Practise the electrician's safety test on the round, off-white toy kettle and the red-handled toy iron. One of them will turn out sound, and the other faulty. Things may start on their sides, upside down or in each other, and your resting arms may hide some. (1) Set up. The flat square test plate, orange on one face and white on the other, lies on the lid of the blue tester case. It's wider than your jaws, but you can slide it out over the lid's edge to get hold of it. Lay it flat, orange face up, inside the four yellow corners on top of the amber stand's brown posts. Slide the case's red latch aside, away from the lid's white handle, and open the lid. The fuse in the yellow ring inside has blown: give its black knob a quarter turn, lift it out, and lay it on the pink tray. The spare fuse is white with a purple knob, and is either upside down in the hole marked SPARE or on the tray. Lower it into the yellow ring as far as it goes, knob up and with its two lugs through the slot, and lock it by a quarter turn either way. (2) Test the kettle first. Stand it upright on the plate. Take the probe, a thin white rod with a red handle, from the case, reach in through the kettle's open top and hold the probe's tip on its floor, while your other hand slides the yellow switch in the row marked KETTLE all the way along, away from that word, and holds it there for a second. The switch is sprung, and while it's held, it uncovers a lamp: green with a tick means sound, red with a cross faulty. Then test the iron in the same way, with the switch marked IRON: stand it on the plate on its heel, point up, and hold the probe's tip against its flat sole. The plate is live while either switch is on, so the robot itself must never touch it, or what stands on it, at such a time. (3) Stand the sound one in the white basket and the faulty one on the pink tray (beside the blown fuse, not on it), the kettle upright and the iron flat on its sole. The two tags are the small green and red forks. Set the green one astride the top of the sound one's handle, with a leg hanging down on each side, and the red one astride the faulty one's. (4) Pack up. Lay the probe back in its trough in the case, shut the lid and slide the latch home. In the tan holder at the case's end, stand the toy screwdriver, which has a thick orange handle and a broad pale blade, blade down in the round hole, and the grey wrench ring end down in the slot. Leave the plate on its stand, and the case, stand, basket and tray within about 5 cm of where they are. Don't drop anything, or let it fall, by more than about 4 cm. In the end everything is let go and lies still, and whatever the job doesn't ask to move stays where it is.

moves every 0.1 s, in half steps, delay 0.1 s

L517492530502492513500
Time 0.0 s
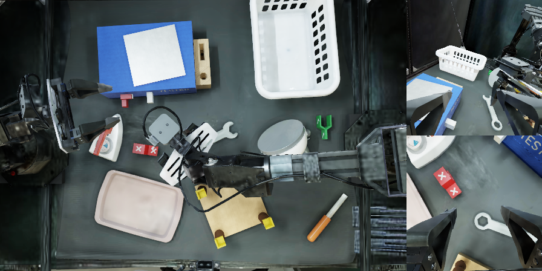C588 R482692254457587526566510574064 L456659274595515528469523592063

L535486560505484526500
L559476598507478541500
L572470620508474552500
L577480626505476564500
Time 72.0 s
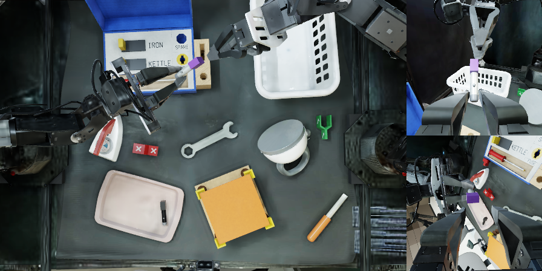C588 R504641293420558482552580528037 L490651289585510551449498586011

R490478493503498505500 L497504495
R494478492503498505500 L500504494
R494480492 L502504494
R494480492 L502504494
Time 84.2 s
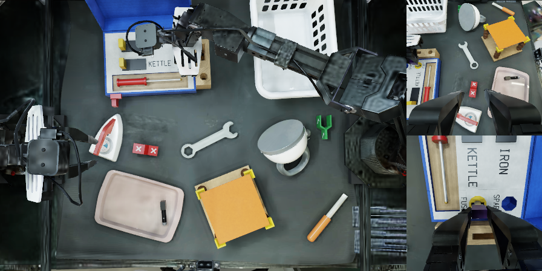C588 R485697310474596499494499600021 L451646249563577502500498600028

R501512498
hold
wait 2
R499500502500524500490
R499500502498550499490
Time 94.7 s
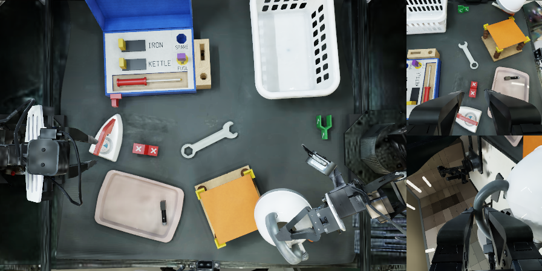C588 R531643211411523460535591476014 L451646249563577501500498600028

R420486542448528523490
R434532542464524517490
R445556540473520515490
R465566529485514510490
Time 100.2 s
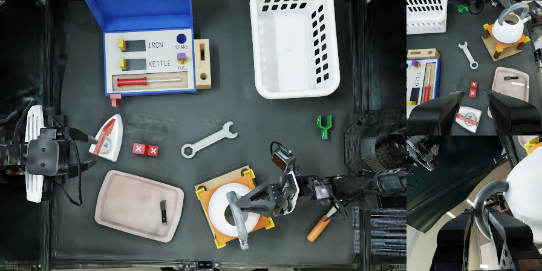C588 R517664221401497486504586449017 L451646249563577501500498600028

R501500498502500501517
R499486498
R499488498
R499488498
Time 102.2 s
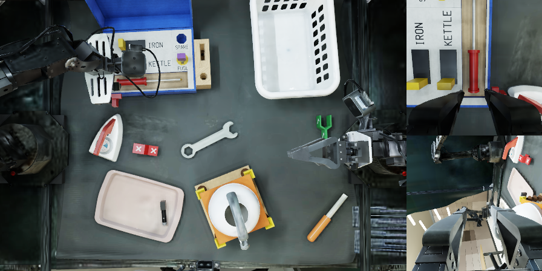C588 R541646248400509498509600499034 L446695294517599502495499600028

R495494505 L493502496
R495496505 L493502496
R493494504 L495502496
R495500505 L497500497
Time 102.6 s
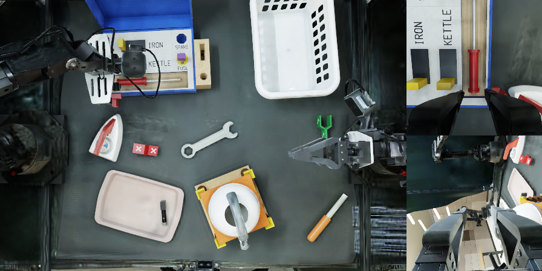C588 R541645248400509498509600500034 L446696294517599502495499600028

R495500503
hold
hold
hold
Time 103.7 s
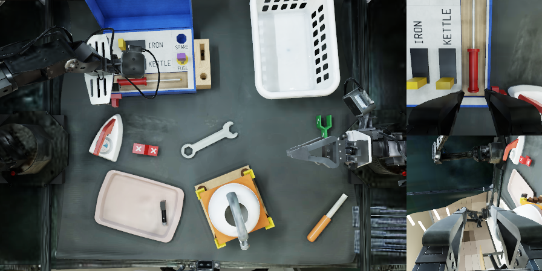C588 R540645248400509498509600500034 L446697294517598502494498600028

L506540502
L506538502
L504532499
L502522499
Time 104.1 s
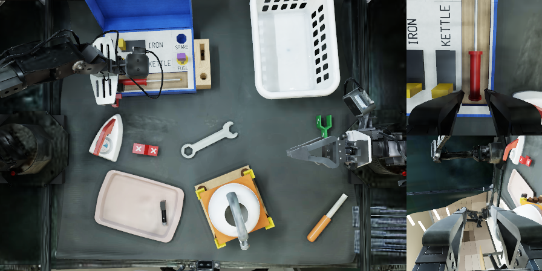C588 R540645248400509498509600500034 L447702294517598503493499600028

L501512496
L501508496
L501506496
L501506498
L501506498
L501504498
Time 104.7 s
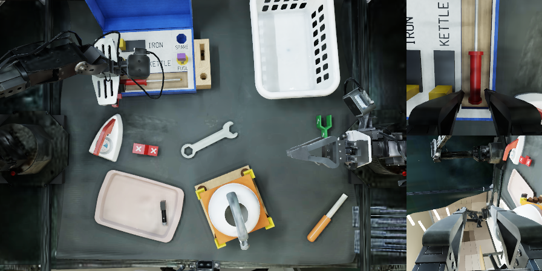C588 R540645248400509498509600500034 L447703294517599502494499600028

hold
hold
hold
L502502499499502502490
L504500499499502502490
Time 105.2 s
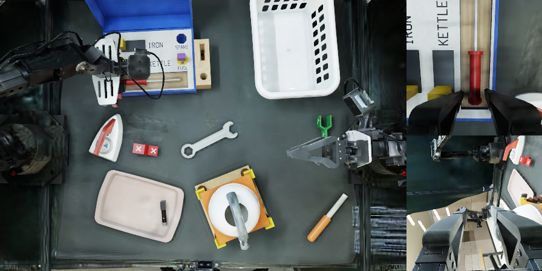C588 R540645248400509498509600500034 L447704294517599502494499600026

L506498500500502500494
L506496502
L506500502
L508504502
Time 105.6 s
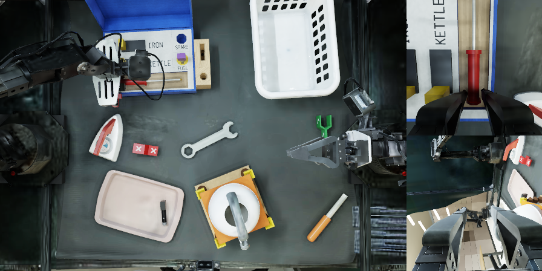C588 R540645248400509498509600500034 L447704294516599501495500600019

L506508502
L506508502
L502504499
hold
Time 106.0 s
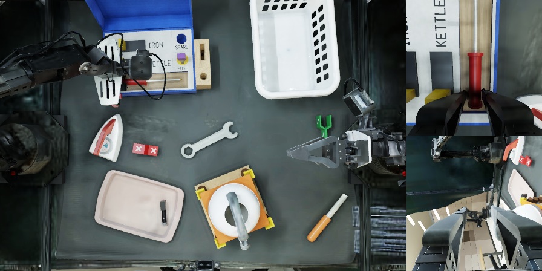C588 R540645248400509498509600500034 L448705294516599502494499600019

hold
hold
R502500501500500500466 L501502498500502500482
R502500501500500500466 L499502498500502500482
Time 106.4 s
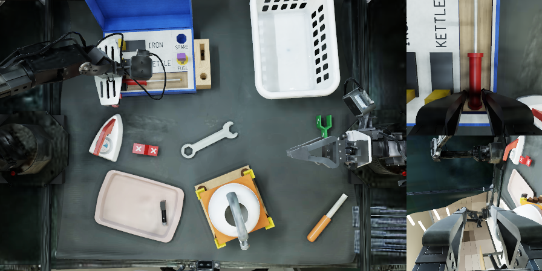C588 R540645248400509498509600500027 L448706294516599502495499600017

R500500500501500498481 L500500500500500500485
L500500500500500500485
L501500498500500500485
hold
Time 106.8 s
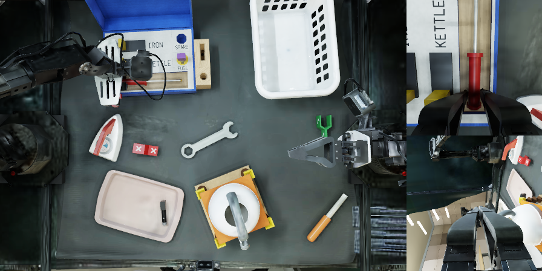C588 R540646248401510498510599500000 L448706294517599502495499600015

L501472498
L501442498
L507426496499496498490
L518424495498492493490
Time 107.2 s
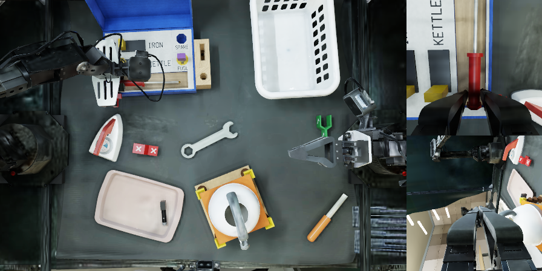C588 R540645248400510498510600500000 L447700293515599500495501600015

R496464501502500499500 L542426462485480485490
R489424501506500500500 L563426431473470478490
R471386506518500495500 L582424403462466474490
R457366511528500489500 L588424390454462472490
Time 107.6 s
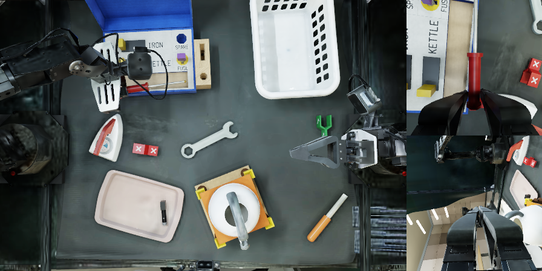C588 R538634249401510498510599505000 L455689281525596488480517597015

R438368520540500482500 L585420383449462475490
R423378528548500478500 L581418382446464478490
R404402539551500473500 L574412380442466484490
R391418546552500471500 L570408378437466486490
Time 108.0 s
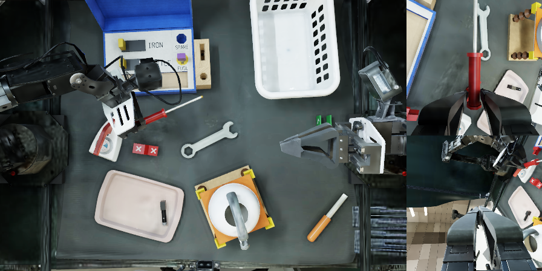C588 R525611253403522503522592533000 L468678259540585465461550578015

R378452555552498469500 L562400376434470490490
R370474563551498469500 L556394377433472493490
R370506571547498468500 L547388380430476499490
R373524572544498469500 L540382380427478502490
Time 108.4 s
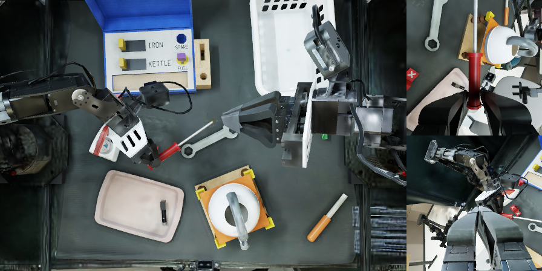C588 R501607264409540511538569561000 L477663237549565442449575542015

R383548575539498472500 L533376385423480507490
R390558573536496475500 L526370387422484511490
R400572573532496476500 L520364391417488516490
R406580573529496477500 L514360394413492519490
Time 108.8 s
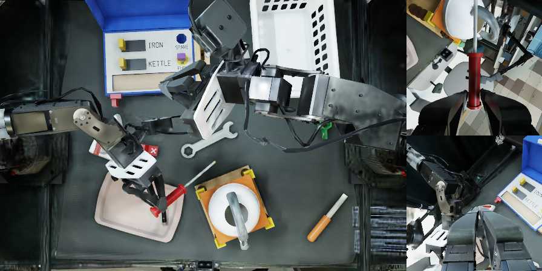C588 R480620277417553519546544577000 L482645216552538423438578496015

R418586570527496479500 L513378416421496521490
R425592566524496480500 L513396433430500520490
R434596564522496481500 L519436462450500515490
R441600562519496483500 L524468480466500509490
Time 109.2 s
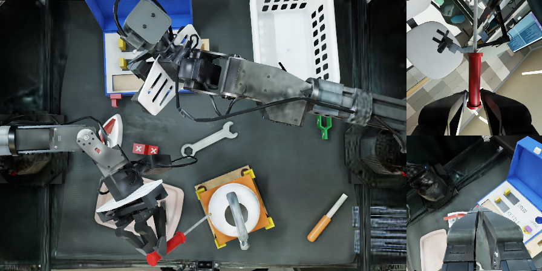C588 R467639288425561525548525584000 L484630204551513415429562467015

R448602558517496484500 L534504499480500503490
R454604553516496488500 L539528509490500499490
R462606547515496490500 L544538515495500496490
R467608545513496491500 L545544517
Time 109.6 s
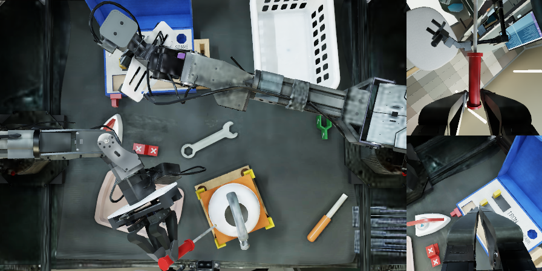C588 R456667299433569529547508588000 L489636202550506413426555462015

R473606536510496493500 L532520518
R481604532508498494500 L518496516497498495490
R486576521 L511482512498498493490
R490554512503500503500 L507480510498500493490
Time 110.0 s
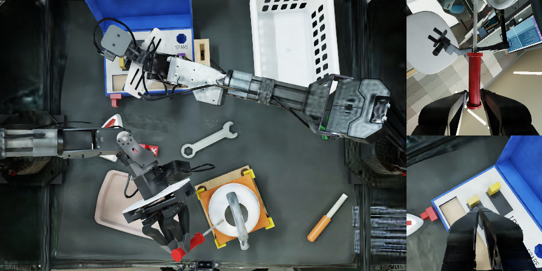C588 R453692305438572531544499590000 L492641203550507413426555462015

R493514502500500506500 L508480509498500493490
R499490502500502506500 L507480510498500493490
R500474500498502506500 L506484508
R500472500498502506500 L503490505
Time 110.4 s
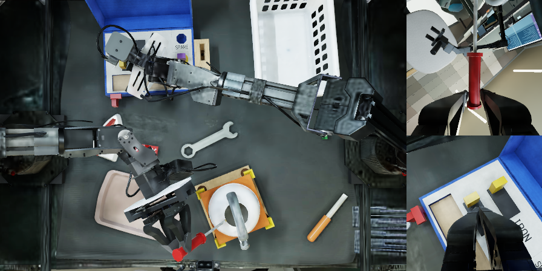C588 R452697306438572532543498590000 L493639204550505413427556461015

R501472498498502506500
R500470500498502506500
R500470500
R500470500
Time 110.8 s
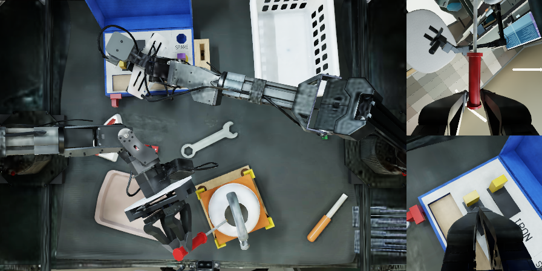C588 R453697306438572531544498590000 L493638204550504413427557461015

R500472500
R498482499
R500494500
hold
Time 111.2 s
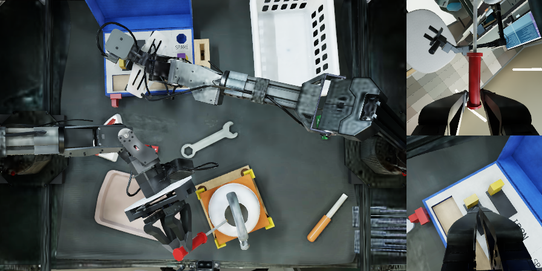C588 R452694306437571532544499590000 L493638204550504413427557461015

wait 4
R499508504498502501500 L505512505499498504490
R498514506496504501500 L508522509
R501528504 L520540512
R501538502 L530554513
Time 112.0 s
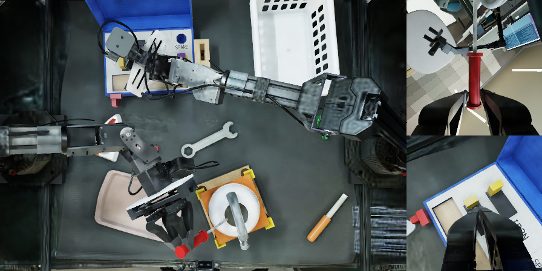C588 R452693306436570532546502589000 L495642206550504414427556460015

R501548498 L535556510
R501554498 L533554507
R502548499 L531548509
R503538497 L531548509
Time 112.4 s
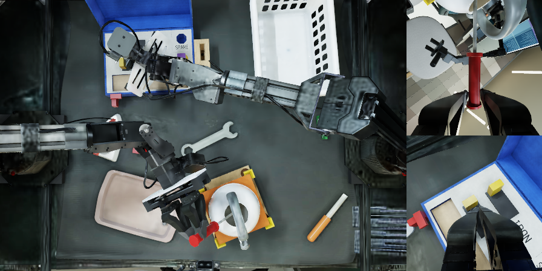C588 R452696307435569532546502589000 L501652207550505414427555460015

R505534497 L529542508
R503532497 L527540508
R503532497 L519532505
R502530499 L515526504
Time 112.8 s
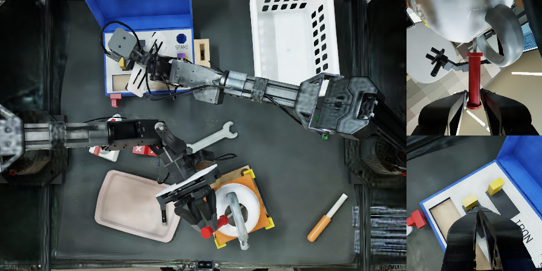C588 R452697307436570532546502589000 L506659209550505414427555460015

R501522498 L510514503
R501514496 L502512501
R501504498 L500512500
L498510501
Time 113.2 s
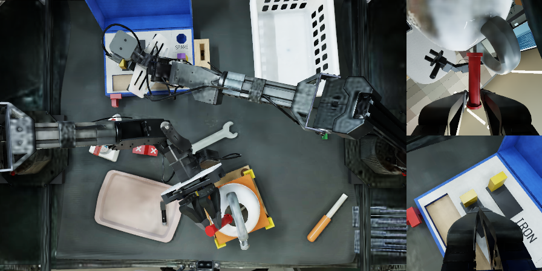C588 R452700307437571531546502589000 L507659209550503414428556460015

L498510501
L498510501
L499510502
L498510499
L498508501
L498508501
L499508502
L500506500
L499508502
L498508501
L498506501
L499508502
L498506501
L498506501
L498506501
L499508502
L498506501
L499508502
L499508502
L499508502
R480500498 L499508502
R461500497 L499508502
R445494497 L499508502
R438490491 L499508502
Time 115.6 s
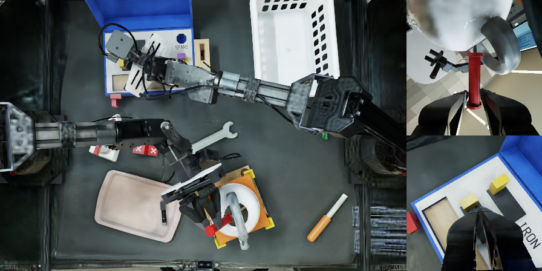C588 R449702308438572532547501588000 L507659209550503414428556460015

R455488489 L498506501
R474488488 L498506501
R486486492 L499508502
R491490489 L498506501
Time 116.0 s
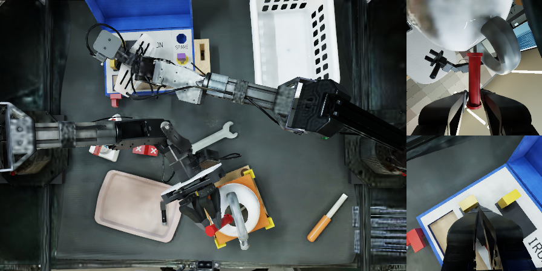C588 R444702308438572532547501588000 L507659209550503414428556460015

R491488489 L499508502
R491488489 L498506501
R491488489 L499508502
R492486491 L499506502
R492490491 L499508502
R495494495 L499508502
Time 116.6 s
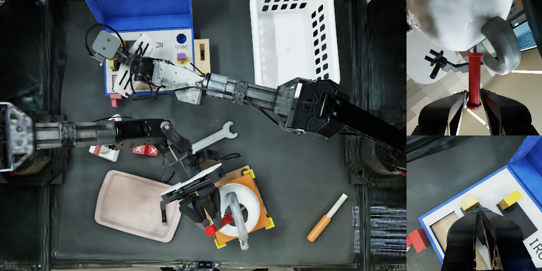C588 R443701307437571532546501589000 L507659209550503413428556460015

R497494497 L499508502
L499506502
L499506502
L499506502
R499498498 L499508502
L499506502
L499508502
L499508502
L499508502
L499508502
L499508502
L499508502
R499498498 L499508502
L499508502
L499506502
L499506502
L499508502
L499506502
R494498498 L499506502
R490496499 L499508502
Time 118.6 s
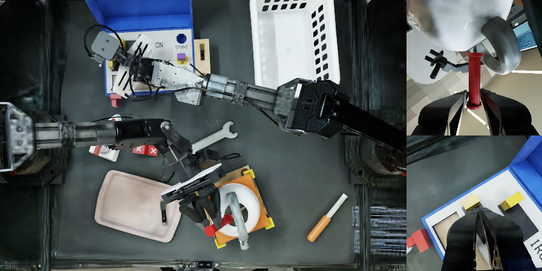C588 R443701307437571532546501589000 L507660209550503413428556460015

R490498499 L499508502
R492498498 L499508502
R495502495 L499508502
R495500496 L499508502
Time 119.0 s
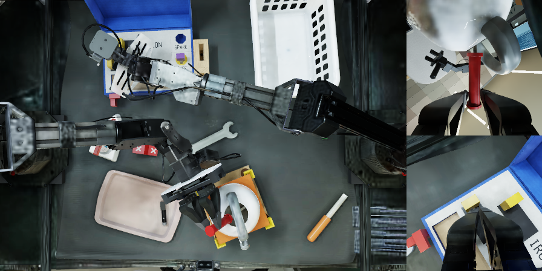C588 R443701307438571532547501589000 L507660209550503413428556460015

R495500496 L499506502
R495500496 L499508502
R495498496 L499508502
R497500497 L499506502
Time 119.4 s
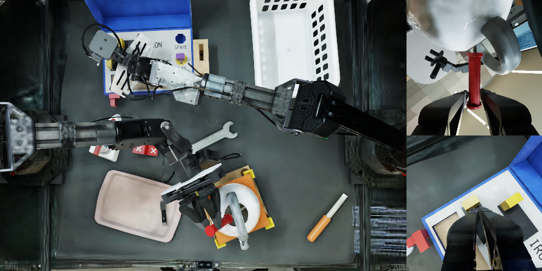C588 R442701307438571532547501588000 L507660209550503413428556460015

R497500495 L499506502
R495500496 L499506502
R497500497 L499508502
R497500495 L499506502
R495500495 L499506502
R497500497 L499508502
R495500496 L499508502
R495500496 L499506502
R497500497 L499506502
R497500497 L499506502
R497500497 L499506502
R497500497 L499506502
R497500495 L499506502
R497500495 L499506502
R497500497 L499506502
R495500496 L499506502
R497500497 L499506502
R497498497 L498508501
R497500497 L499508502
R493500496 L499508502
R487500494 L499508502
R487498494 L499508502
R490498493 L499506502
R492500491 L498506501
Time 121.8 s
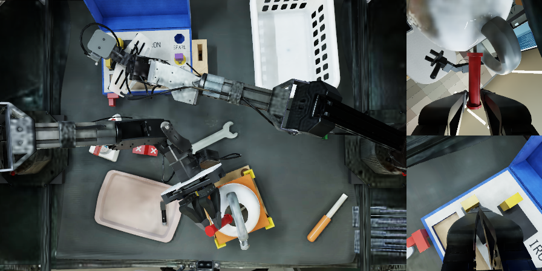C588 R441701307438571532547501588000 L507660209550503413428556460015

R494502492 L499506502
R495500495 L499506502
R494500492 L499506502
R494500492 L499506502
R494500492 L499508502
R494498492 L499506502
R494500492 L499506502
R494500492 L499508502
R496502493 L499506502
R496500493 L499508502
